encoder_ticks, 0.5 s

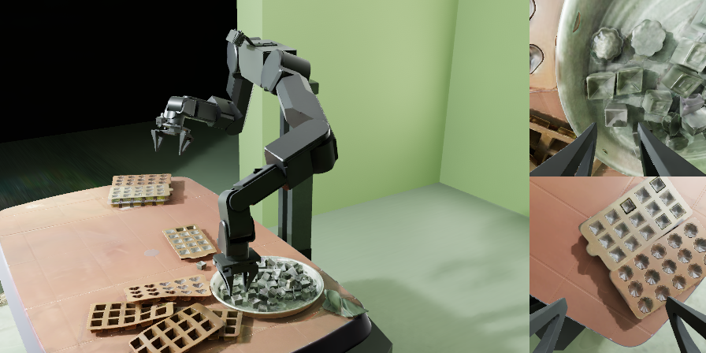R joints 1 37 10 -126 -45 14 85, 408 -204 151, 32 33 -89, 71 -70 0, 99. L joints 22 -69 -37 63 -33 -68 19, 396 621 42, 1 1 -100, -99 -12 -1, 39. Torso joints 41. Base. Camera 750 1871 810, -30 -89 -34, -95 32 0
2063,2472,2164,619,1537,2211,3009,99,2294,1264,1632,2763,1668,1276,2267,39,41,0,0,2048

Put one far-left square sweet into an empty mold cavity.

2063,2472,2164,619,1537,2211,3009,99,2297,1288,1618,2732,1649,1296,2278,39,41,0,0,2048
